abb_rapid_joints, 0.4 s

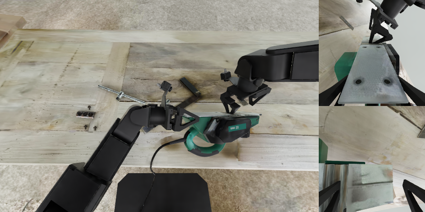R joints -82 45 117 -100 -96 -30 75, 462 -268 108, -32 -16 -93, 43 -90 1, 99. L joints 4 -8 -29 99 69 -14 -59, 414 -75 134, 7 -97 -23, -56 -23 79, 74. Torso joints 40. Base. Camera 217 24 547, 50 0 -87, 0 -100 0
T_ROB_R: MoveAbsJ [-81.5,44.7,117.2,-100.5,-96.4,-30.3,74.7], vmax, fine, tool0;
T_ROB_R: g_MoveTo 98.7;
T_ROB_L: MoveAbsJ [4.0,-8.1,-28.9,99.1,69.4,-14.3,-58.6], vmax, fine, tool0;
T_ROB_L: g_MoveTo 74.0;
Set_torso [40.0];
Set_base [0.0,0.0,0.0];

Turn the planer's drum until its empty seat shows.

T_ROB_R: MoveAbsJ [-80.3,45.5,118.2,-100.9,-96.2,-30.1,74.5], vmax, fine, tool0;
T_ROB_R: g_MoveTo 99.3;
T_ROB_L: MoveAbsJ [3.9,-8.3,-28.9,99.4,69.1,-13.5,-59.0], vmax, fine, tool0;
T_ROB_L: g_MoveTo 65.3;
